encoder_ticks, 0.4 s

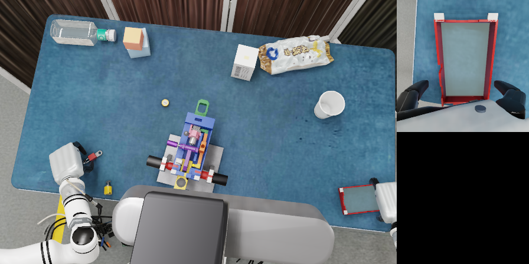R joints -19 -91 79 -66 151 34 63, 299 -518 46, 0 0 -100, 97 24 0, 90, tips -8 47 130, -8 153 137, -15 88 81, -33 87 76, -52 92 73. L joints -4 -103 -27 -115 38 92 64, 308 324 35, 23 -25 -94, 75 67 0, 27, tips -7 73 137, -6 123 144, 6 89 89, 23 90 84, 42 97 82. Camera 197 -20 1105, 21 3 -98, 13 -99 0
1834,1018,2952,1295,3771,2429,2765,90,-8,47,130,-8,153,137,-15,88,81,-33,87,76,-52,92,73,2001,874,1746,737,2477,3089,2778,27,-7,73,137,-6,123,144,6,89,89,23,90,84,42,97,82

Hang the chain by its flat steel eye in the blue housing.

1864,966,2965,1377,3769,2462,2711,91,-8,48,130,-8,152,137,-15,88,81,-33,87,76,-52,92,73,1988,833,1753,828,2487,3058,2743,29,-7,74,137,-6,122,144,6,89,89,23,90,84,42,97,82
